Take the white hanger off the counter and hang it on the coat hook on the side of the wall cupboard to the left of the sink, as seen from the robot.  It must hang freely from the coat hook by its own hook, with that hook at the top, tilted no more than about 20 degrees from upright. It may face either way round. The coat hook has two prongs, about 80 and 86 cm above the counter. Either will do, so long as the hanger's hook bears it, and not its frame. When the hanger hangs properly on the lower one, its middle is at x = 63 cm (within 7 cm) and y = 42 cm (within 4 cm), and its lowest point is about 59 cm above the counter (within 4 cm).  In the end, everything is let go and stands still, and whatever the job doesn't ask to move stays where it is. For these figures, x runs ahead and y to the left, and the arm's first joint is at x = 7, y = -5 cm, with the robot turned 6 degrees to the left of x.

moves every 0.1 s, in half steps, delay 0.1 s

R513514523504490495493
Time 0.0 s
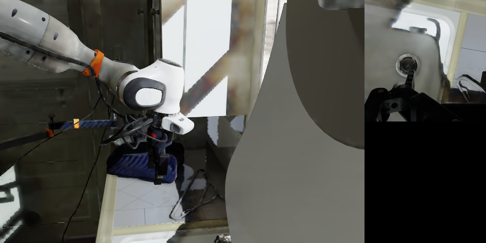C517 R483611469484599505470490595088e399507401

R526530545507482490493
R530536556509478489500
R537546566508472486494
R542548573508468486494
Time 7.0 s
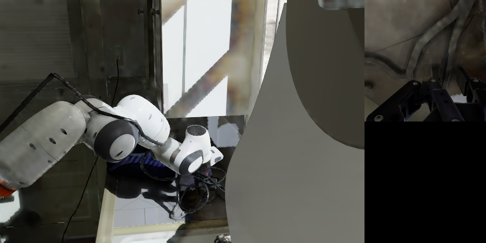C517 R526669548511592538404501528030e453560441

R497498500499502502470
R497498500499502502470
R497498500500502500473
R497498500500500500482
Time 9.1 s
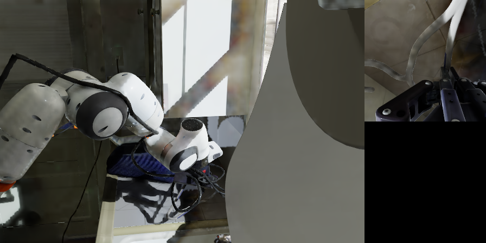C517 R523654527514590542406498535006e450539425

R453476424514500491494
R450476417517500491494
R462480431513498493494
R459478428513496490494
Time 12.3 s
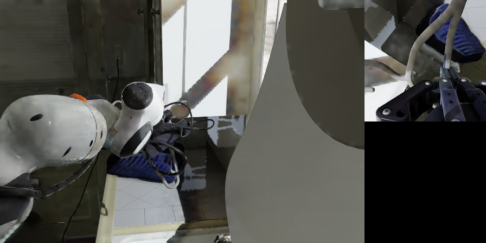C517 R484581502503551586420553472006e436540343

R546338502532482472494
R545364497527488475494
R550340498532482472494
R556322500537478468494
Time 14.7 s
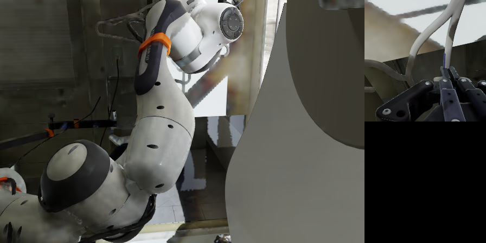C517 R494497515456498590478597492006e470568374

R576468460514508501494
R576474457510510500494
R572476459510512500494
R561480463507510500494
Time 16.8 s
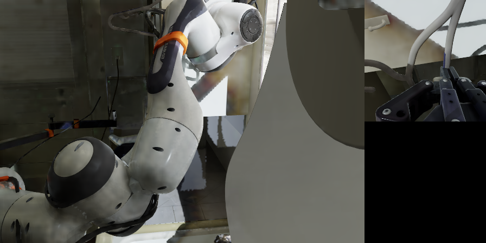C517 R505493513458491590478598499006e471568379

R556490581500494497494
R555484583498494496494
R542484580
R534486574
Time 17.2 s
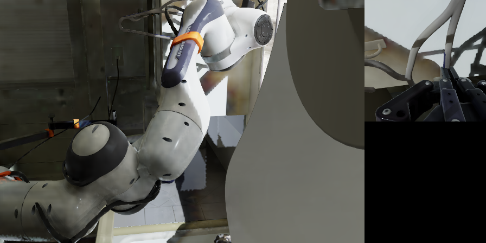C517 R512494526453491588478598499006e472565395

R527488551
R525502537498500496494
R525516524
R522520517
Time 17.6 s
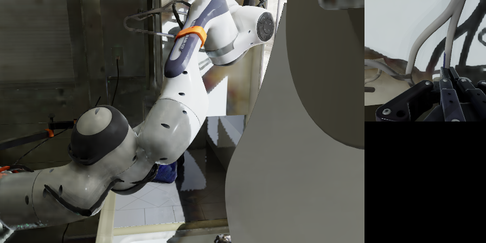C517 R514493533452491587479598499006e470562404

R521526511
R517528508497500498494
R514528505
R510524503
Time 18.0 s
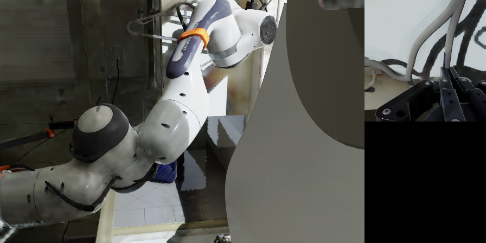C517 R516496534453492588481598498006e470562406

R509524502
R510528500
R510530500
R511532499
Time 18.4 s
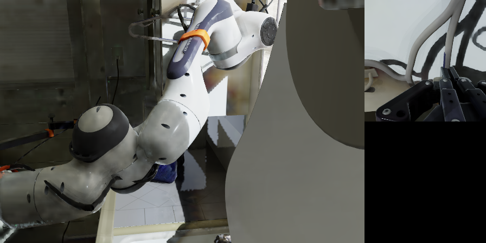C517 R517498534453493588481598498006e470562406

R510528497
R505524496
R502520497
R502518497
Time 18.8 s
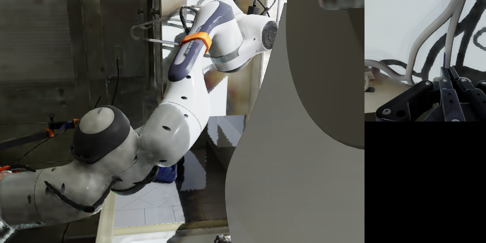C517 R518499534453493588481598498006e470563406

R500518497
R500518497
R501516498
R500512497
R498506499
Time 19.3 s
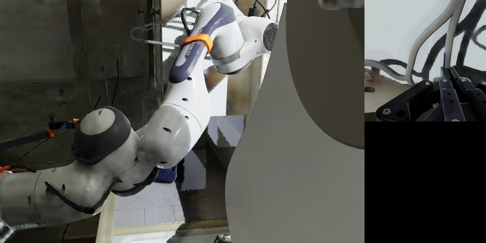C517 R518501534452493588481598498006e470564406

hold
hold
hold
hold
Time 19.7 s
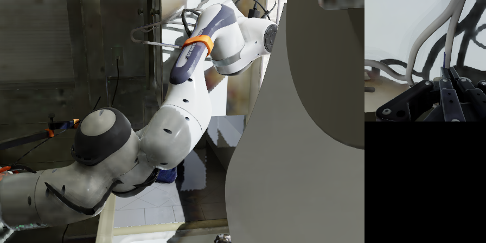C517 R518502534452493588481598497006e470564406

hold
hold
hold
R502498501501500498522
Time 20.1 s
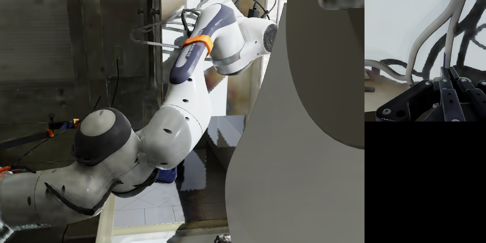C517 R518502534452493587481598497006e470564406

R502498501501500498522
R502498501501500498521
R502498501501500498512
hold
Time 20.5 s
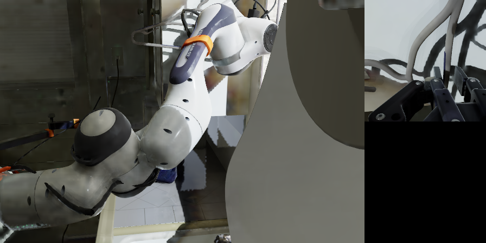C517 R518502534452493587482598497027e470564406

hold
hold
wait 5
R503500477499500502507
R502500451499500502507
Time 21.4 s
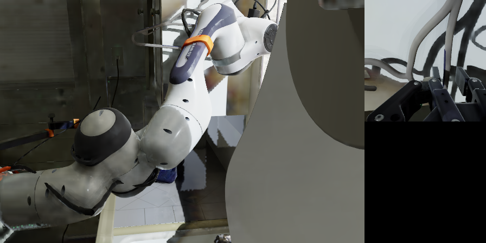C517 R518501534452493587482598498030e471564405

R490498427499506504531
R476498413497512508526
R463500416496516509523
R459504436496512509514
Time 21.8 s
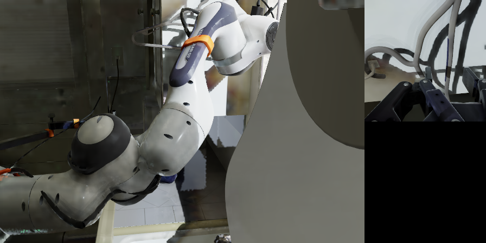C517 R519499526455492589482598499052e472565398

R452506451497512510532
R454506465499512512526e491510403
R459506471499512512524e488506413
R462506474497510510515
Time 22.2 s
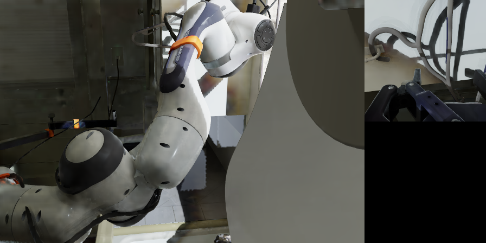C517 R515498518460492591480598500078e472568384

R470510477496510509506
R475510481497508510500
R478508483497508510500
R479508481497508510500e483492447
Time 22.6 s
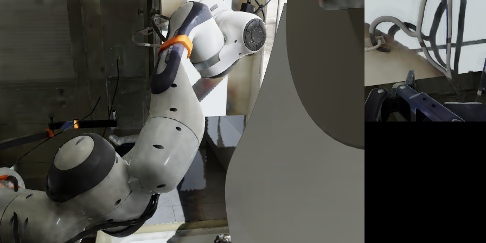C517 R512497515463492593479598500088e471568377

R481506483497508510500e483490447
R485510486497508510500
R490512493497506508500
R492512497495506506500
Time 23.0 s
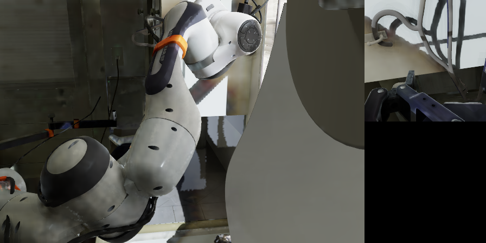C517 R510497512465490593477597501088e470568373

R496512499495506506500
R497510500497506508500
R497510500495504506500
R498506499495504504500
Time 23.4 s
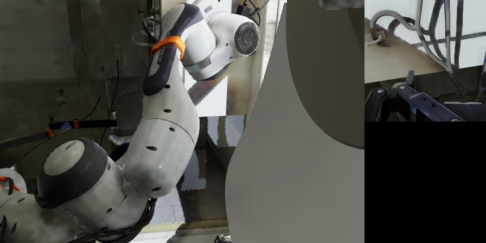C517 R509498512466490594474597501088e469567371

hold
hold
R500496503
R499498504
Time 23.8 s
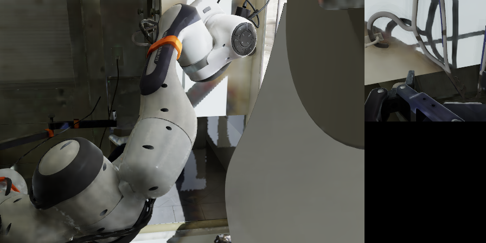C517 R509499512467491594474596500088e468567370

hold
hold
hold
hold
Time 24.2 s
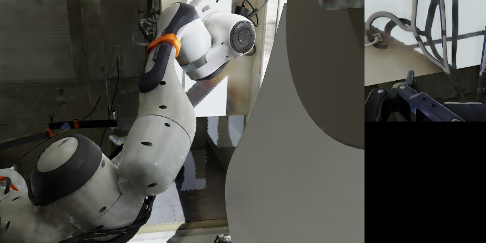C517 R509499513468492594474597499088e468566370

hold
R503498500
hold
hold
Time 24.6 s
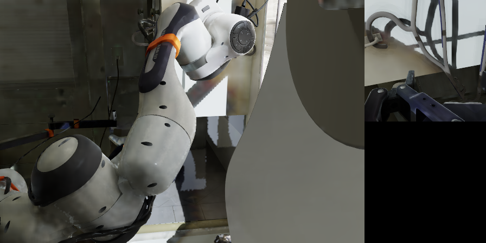C517 R509499513468492594474597499088e468566370

hold
hold
hold
hold
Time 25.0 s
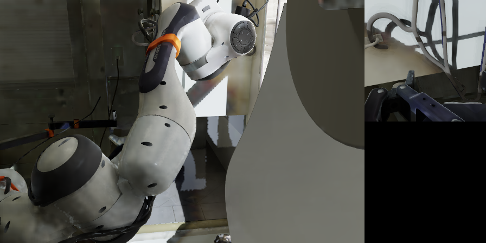C517 R509499512468492594474597499088e468566370

hold
hold
hold
hold
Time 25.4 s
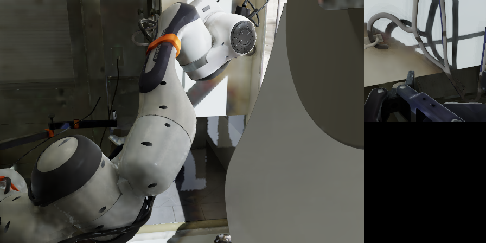C517 R509498512468492594474596499088e468566370

done
